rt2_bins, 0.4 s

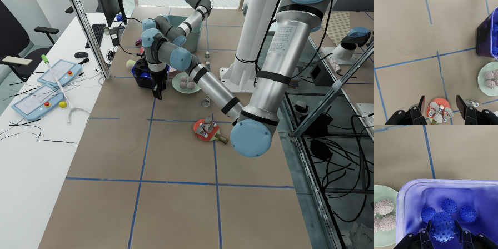R 601 51 130, 0 0 -100, 98 -20 0, 53. L 501 444 297, -2 -7 -100, -22 -97 7, 69. Camera 369 1119 988, 0 -58 -82, -100 -2 1

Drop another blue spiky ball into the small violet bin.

0 128 130 125 128 128 128 220 128 128 128 128 128 128 51
